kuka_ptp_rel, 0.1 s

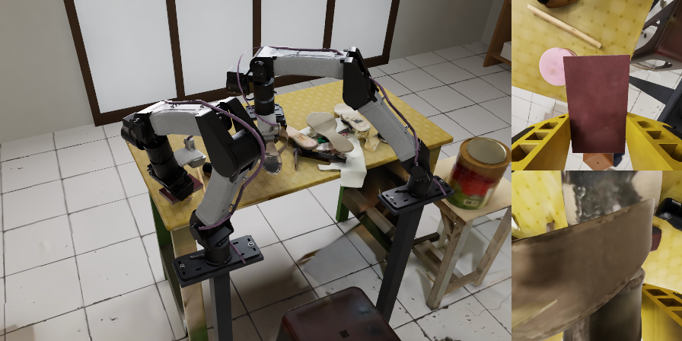R joints 49 135 130 -86 6 -116, 310 31 100, 7 -8 -99, 27 96 -6, 62. L joints 25 68 47 -67 14 95, 181 342 91, 13 -20 -97, -93 -35 -6, 54. Camera -729 521 874, 72 -32 -62, -40 -92 0

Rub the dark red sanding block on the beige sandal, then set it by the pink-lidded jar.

R: PTP_REL {A1 -0.01, A2 -0.01, A3 0.18, A4 -0.06, A5 0.02, A6 -0.05}
R: GRIP(22.3)
L: PTP_REL {A1 0.00, A2 0.04, A3 0.04, A4 -0.05, A5 -0.02, A6 0.06}
L: GRIP(12.9)
